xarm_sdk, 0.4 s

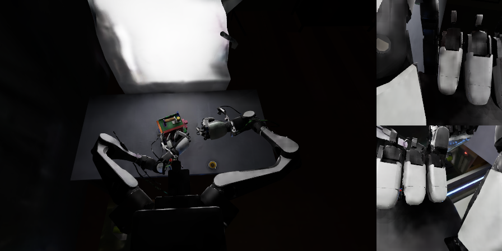R 357 -148 227, 26 40 -88, 51 -83 -22, 61, tips 37 118 72, 41 31 80, 24 76 9, 40 74 -4, 55 72 -17. L 374 16 113, 69 21 -70, 35 -93 7, 20, tips 32 -94 72, 32 -47 74, 19 -71 12, 33 -72 -1, 47 -71 -13. Camera -169 -33 1194, 48 -3 -88, -4 -100 1
right.set_servo_cartesian([356.8, -148.2, 226.9, -165.8, -24.9, 25.6])
right.set_gripper_position(543)
right.move_thumb(36.7, 118.5, 72.4)
right.move_index(40.9, 30.9, 79.7)
right.move_middle(23.8, 75.8, 8.7)
right.move_ring(40.0, 74.4, -4.0)
right.move_little(54.8, 72.5, -16.9)
left.set_servo_cartesian([374.4, 15.7, 112.9, 174.2, -45.6, 24.9])
left.set_gripper_position(179)
left.move_thumb(31.7, -93.8, 72.1)
left.move_index(32.2, -46.8, 73.8)
left.move_middle(18.8, -71.1, 11.6)
left.move_ring(33.1, -72.0, -1.0)
left.move_little(47.2, -71.1, -13.4)

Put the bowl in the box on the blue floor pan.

right.set_servo_cartesian([314.2, -182.9, 217.1, -165.1, -25.4, 21.5])
right.set_gripper_position(594)
right.move_thumb(36.7, 118.4, 72.4)
right.move_index(41.0, 31.5, 79.6)
right.move_middle(23.8, 75.8, 8.8)
right.move_little(54.9, 72.5, -16.8)
left.set_servo_cartesian([374.4, 15.6, 113.0, 174.2, -45.6, 24.9])
left.set_gripper_position(0)
left.move_thumb(31.7, -94.1, 72.2)
left.move_index(32.2, -46.4, 74.0)
